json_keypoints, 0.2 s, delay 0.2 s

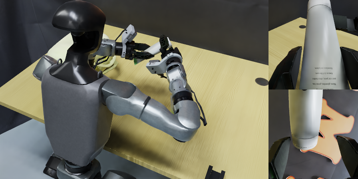R 330 -130 300, 81 58 9, -36 36 86, 62. L 308 -75 258, 54 -82 -16, -83 -56 5, 51. Camera -469 -449 818, 66 37 -65, 49 -87 0
{"right": {"points": [232.8, -199.1, 288.8, 344.7, -144.4, 264.6, 315.2, -114.7, 335.7]}, "left": {"points": [243.0, 24.1, 276.6, 279.0, -94.6, 259.6, 337.8, -55.0, 256.0]}}

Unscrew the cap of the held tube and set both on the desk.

{"right": {"points": [242.4, -194.2, 282.1, 353.0, -139.6, 255.8, 328.1, -111.6, 323.7]}, "left": {"points": [243.0, 24.0, 276.6, 295.6, -83.4, 258.6, 320.8, -66.5, 257.0]}}
